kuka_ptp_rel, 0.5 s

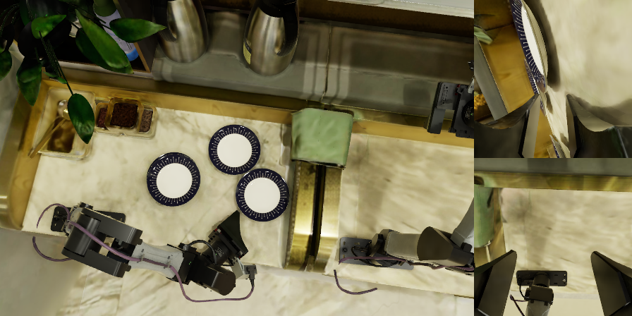R joints -12 86 111 -88 -6 -10, 276 -448 299, 46 1 -89, -1 -100 -1, 87. L joints -105 118 52 18 -56 49, 51 -5 22, 70 -58 -42, -30 30 -91, 29. Camera -42 -21 1087, 24 3 -97, 11 -99 0

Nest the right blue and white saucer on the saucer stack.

L: PTP_REL {A1 3.08, A2 2.37, A3 1.68, A4 4.01, A5 1.60, A6 4.05}
L: GRIP(30.4)
